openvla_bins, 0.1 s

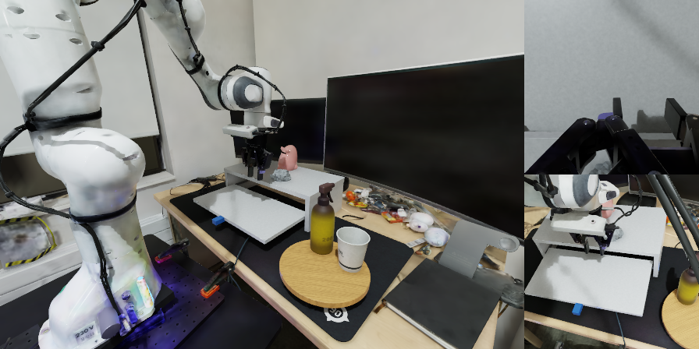R -25 4 803, -5 96 27, -71 -23 67, 46. Camera 449, -5 -94 -33

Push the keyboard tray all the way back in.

112 138 121 126 127 131 88
